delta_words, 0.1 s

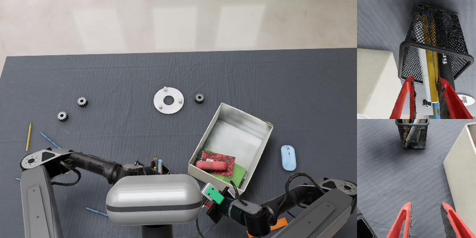R 96 1030 185, -50 76 41, 62 -1 79, 30. L -91 1078 292, 29 90 32, -86 11 49, 20. Camera 1208, 0 90 43, 100 0 0

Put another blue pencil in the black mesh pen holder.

R right 0 tipaway 0 open 1 L left 10 up 40 near 9 tipnear 1 open 12
